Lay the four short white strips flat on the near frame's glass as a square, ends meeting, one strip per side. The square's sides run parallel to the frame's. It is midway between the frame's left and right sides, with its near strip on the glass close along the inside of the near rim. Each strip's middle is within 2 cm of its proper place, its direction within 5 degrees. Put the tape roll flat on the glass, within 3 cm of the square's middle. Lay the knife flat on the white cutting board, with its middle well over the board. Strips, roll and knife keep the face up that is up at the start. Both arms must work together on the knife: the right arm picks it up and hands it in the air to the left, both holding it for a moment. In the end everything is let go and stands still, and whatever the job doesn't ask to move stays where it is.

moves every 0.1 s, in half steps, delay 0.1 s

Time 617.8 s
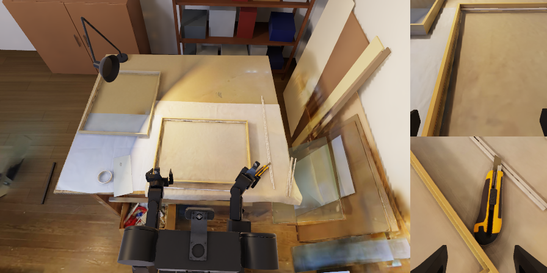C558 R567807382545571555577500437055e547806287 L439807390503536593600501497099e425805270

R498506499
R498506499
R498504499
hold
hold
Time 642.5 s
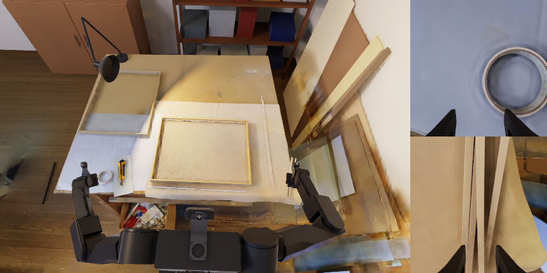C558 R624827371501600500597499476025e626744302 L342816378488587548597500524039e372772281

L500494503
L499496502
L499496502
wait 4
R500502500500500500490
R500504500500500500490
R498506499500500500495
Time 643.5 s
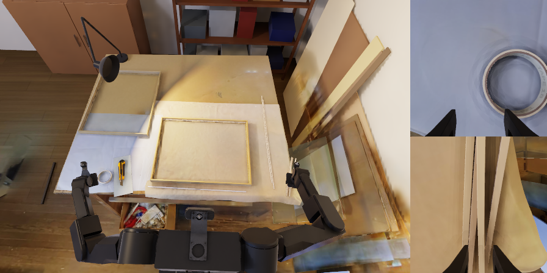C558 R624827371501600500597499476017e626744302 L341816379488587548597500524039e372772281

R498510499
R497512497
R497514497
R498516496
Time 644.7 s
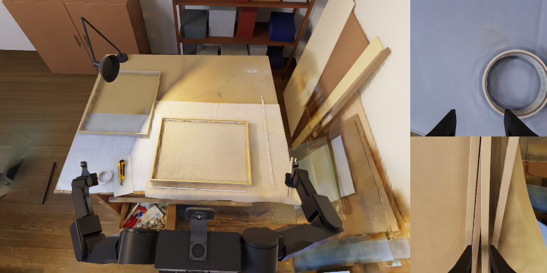C558 R624830373500600502597500476014e626745303 L341816379488587548597500524039e372772281

R501510493
R501510493
R501510493
R501508493
R501506493
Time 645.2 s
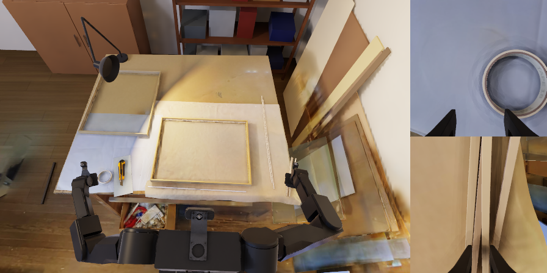C558 R623830372500600501597500476014e625745303 L341816379488587548597500524039e372772281

R501504496
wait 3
R500504500
R500506500
R500506500
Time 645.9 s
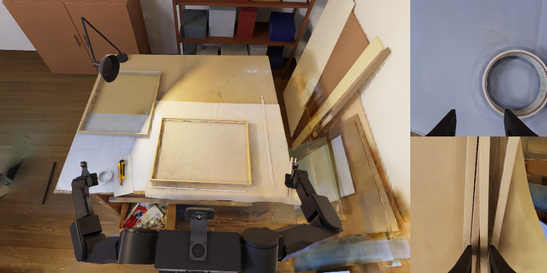C558 R624831372500600501597500476014e625746303 L341816379488587548597500524039e372772281

hold
hold
hold
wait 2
R498502499500500500485
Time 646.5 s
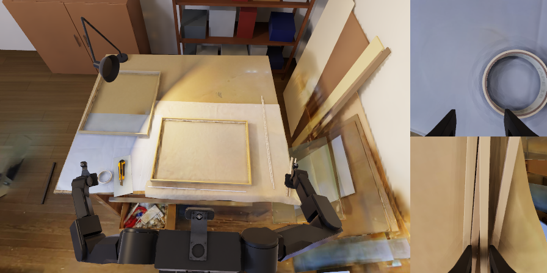C558 R624831372500600501597500476014e625746303 L341816379488587548597500524039e372772281

R498502499500500500485
R498502499
R498502499
hold
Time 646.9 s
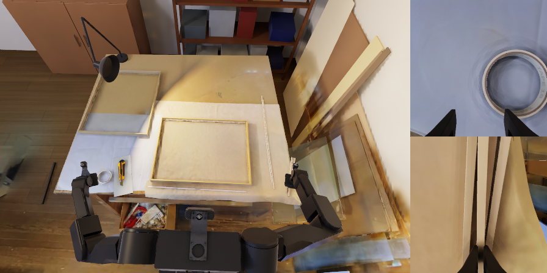C558 R624831372500600501597500476004e625746303 L341816379488587548597500524039e372772281

R494502498
R487502500
R484500500
R480500502
R476500504
R473500504
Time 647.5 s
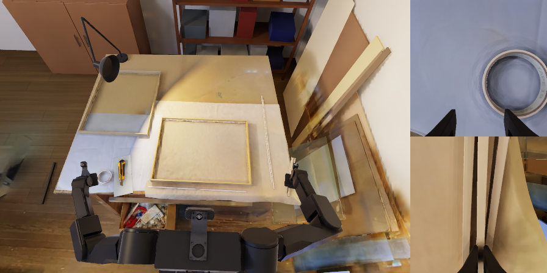C558 R624831372501600501597499474004e625746303 L341816379488587548597500524039e372772281

R475500506
R476500504500494503496
R479500504
R479500504
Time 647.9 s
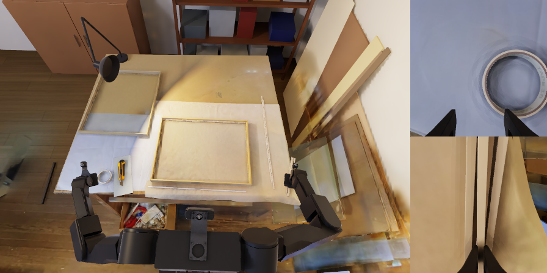C558 R623831372502600501596498474004e625746303 L341816379488587548597500524039e372772281

R479500504
R483500505
R485500503
R487500503
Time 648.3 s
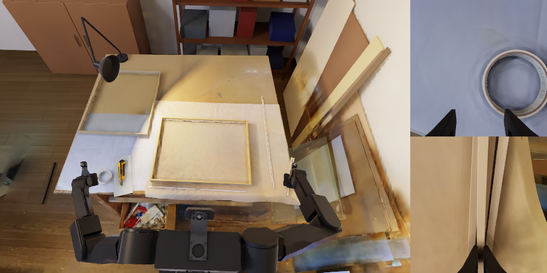C558 R622831372501600501597499475004e625746303 L341816379488587548597500524039e372772281

R490500502
R490500502
R493500502
R493500502
R494500501
R496500502
R496478502 L501512508
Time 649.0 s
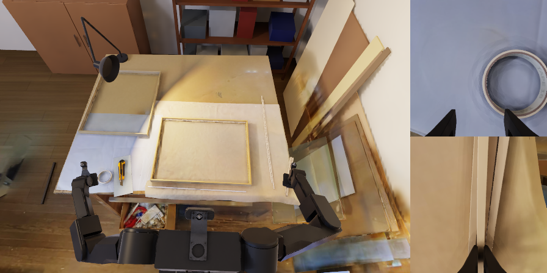C558 R621831372501600501597499476004e625746303 L341816379488587548597500524039e372772281

R497454500 L501522518
R491428505503498500496 L501542527
R497412510506496499496 L500564523493498497500
R509418518508496499496 L501562511491498495500
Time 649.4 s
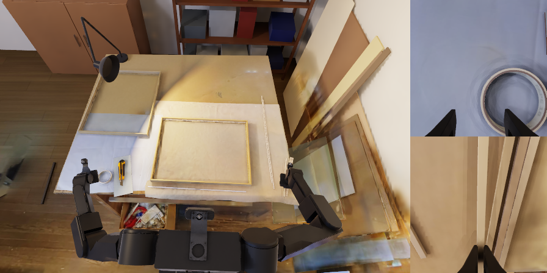C558 R615827370499600497598500479004e625745303 L341816384487585551597501523039e372772285

R490440522510486500496 L509562505494498495500
R465460518506476502496 L507566501495498496500
R450468521506470502496 L510570498494498495500
R447474524507470503496 L511566493493498497500
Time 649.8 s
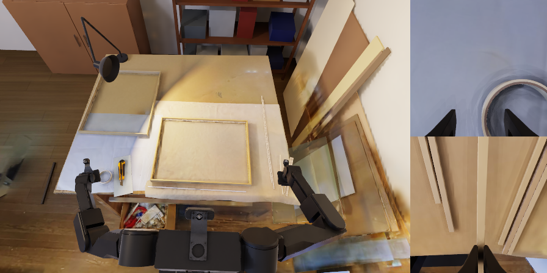C558 R609820372497600498600503493004e627742303 L340823387487585551597501523039e373772290

R440480524506470505496 L509550489494500498500
R440482524505470504496 L510534490494500498500
R442480525505472504496e491490531 L508524491494500498500
R443478526505472504496e488488534 L508522493
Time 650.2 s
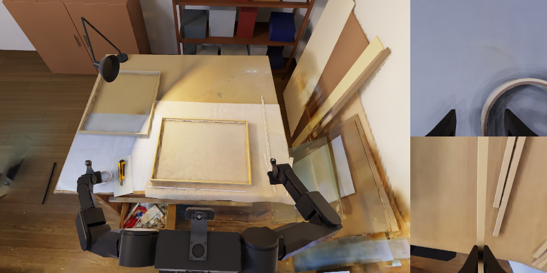C558 R595821373494600497598507516004e624744306 L340828387488585551597501523039e374773291

R443478523503470503496 L508522493494500498460
R442482525505472504496 L508522493497498497460
R440484524503472505496 L507518495497500497475
R444482525503472503496 L507514495497500497494
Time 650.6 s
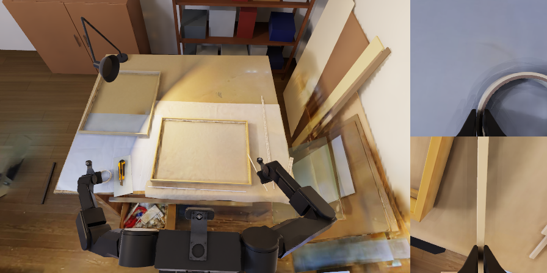C558 R580820375491599494592511538004e621745313 L341829387488586550597500523006e374773292

R446480529503472503496 L504514495498500499494
R445482527503472503496e478484546 L505512494498500499494
R448484530503474503496e474480551 L505512494
R453484526502474501496 L505510497
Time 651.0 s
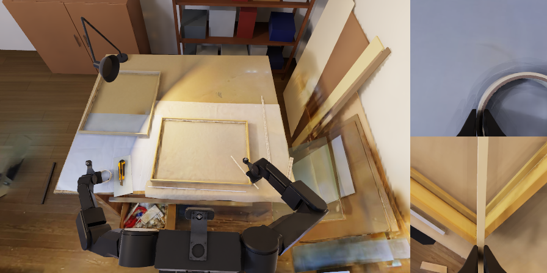C558 R565820377489599491579514559004e615747321 L341829387488586550597500523006e375773292

R453486529500476503496 L505510497
R450490527500474503496 L505510497
R451488532502476501496 L505508497
R454486532500476500496e461472555 L505510497
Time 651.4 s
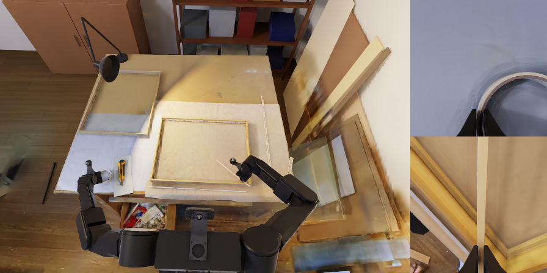C558 R551820378488598486563518576004e608747331 L341829387488586550597500523006e375773292

R452486534500476500496e455466559 L505510497
R457484535501476498496 L505508497
R452488534502476501496 L505510497
R451492530499476502496 L505510497
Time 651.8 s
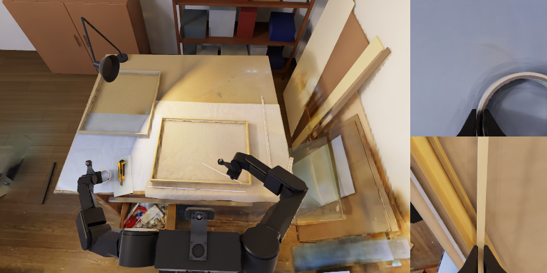C558 R537820380490598481543521588004e597745341 L341829387488586550597500523006e375773292

R452490534498476499496e437468552 L505508497
R451486538500478500496e432458556 L505510497
R455484540503476497496 L505508497
R456488536500478500496 L505510497
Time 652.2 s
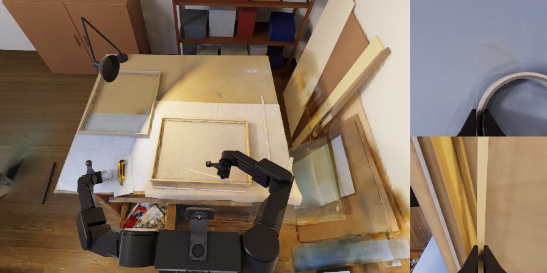C558 R524820381494597476521524595004e584743351 L341829387488586550597500523006e375773292

R479492529500492500496 L505510497
R485496529501494498496e457470525 L505510497
R490498528501490498496e454466525 L505510497
R492498532502490494496 L505510497
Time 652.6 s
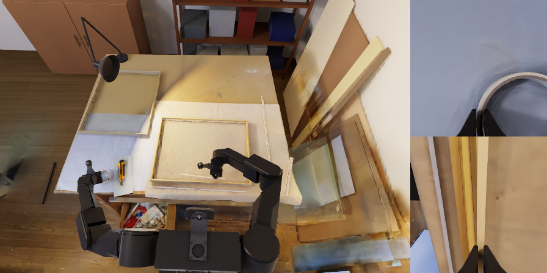C558 R515822382497596473507527596004e573741356 L341829387488586550597500523006e375773292

R488502521 L505510497
R507508516504506498496 L505510497
R520512513504508498496 L505510497
R522512510501508498496e503488503 L505510497
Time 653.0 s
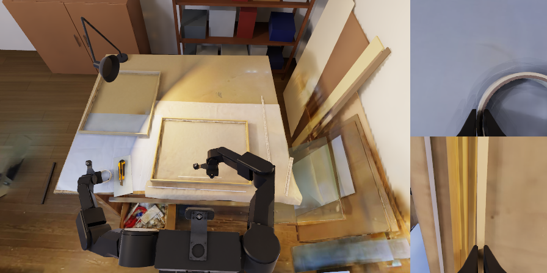C558 R510823383499597474501526597004e566740359 L341829387488586550597500523006e375773292

R521514506501506498496e500490503 L505510497
R524510512501506496496 L505508497
R513500518503508500496 L505510497
R511502519504508501496 L505510497
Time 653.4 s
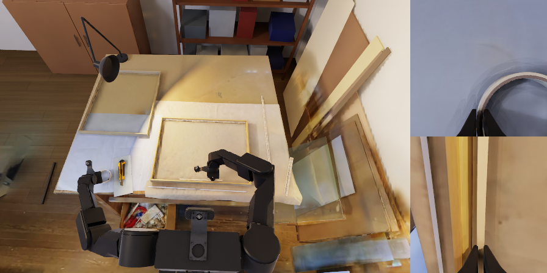C558 R511827380500596472502528596004e565740359 L341829387488586550597500523006e375773292

R511498519504506501496 L505510497
R513496516 L505508497
R512496514 L505508497
R512496514503506500496 L505510497
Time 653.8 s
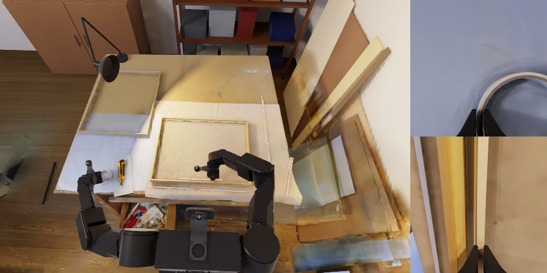C558 R511828381499596474502526596004e565740359 L341829387488586550597500523006e375773292

R512496514 L505510497
R512496514 L505510497
R513496513 L505510497
R508496512 L505510497
R508496509 L505508497
R508496506 L505508497
R508498506 L505510497
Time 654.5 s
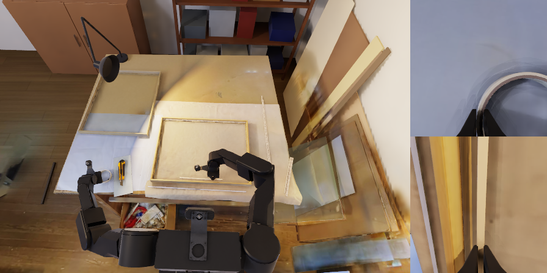C558 R512827382499597474504526597004e565740359 L341829387488586550597500523006e375773292

R505498504 L505510497
L505508497
L505510497
L505510497
R498500496 L510488498
R499502492 L517468498
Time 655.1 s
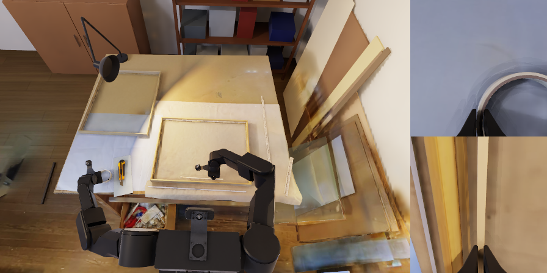C558 R512828383499597474505526597004e566740358 L341829387488586549597500523006e375773291

R499506489 L529442503
R498506486 L532422508506502502494
R494506485 L522412518510502503494
R494510485 L535420523510508503494
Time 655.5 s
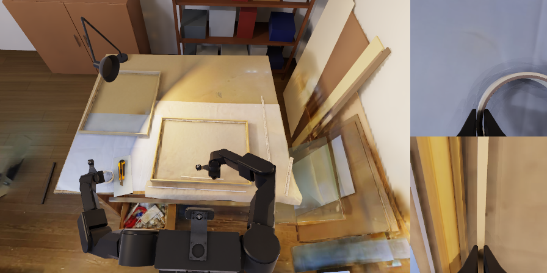C558 R513828383499597476506524597004e566740358 L346823385489589545597500524006e375775289

R496514486 L552436519507512503494
R496514486 L542456515509510502494
R496510489 L549472516507510501494
R495508491 L557482512504510501494
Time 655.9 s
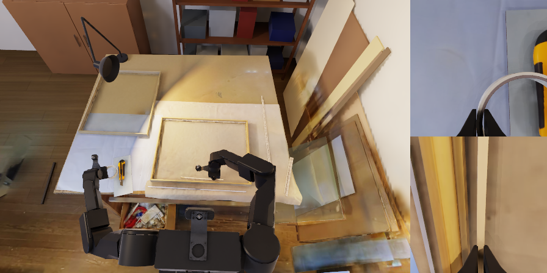C558 R513829382499597475505525597004e566741358 L354816388491588547598500519006e377776289

R495506491497498500514 L573482520506514502494
R496506492497498500510 L579486520503516503494
R496506492497498500508 L576486517503514503494
R498506493 L572478522506514505494
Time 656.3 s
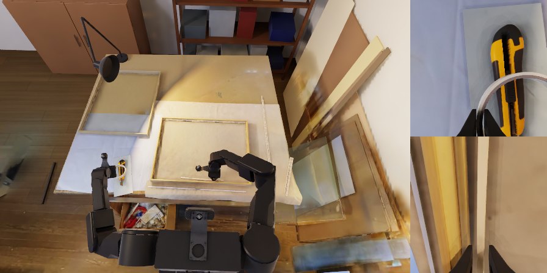C558 R513829382499597475505525597013e566741358 L367816391495588547599499513006e380780290

R497488497 L574476523506514502494
R496472502 L576478523506514502494
R513452503 L573472528507514503494
R527434504 L576472527507514501494
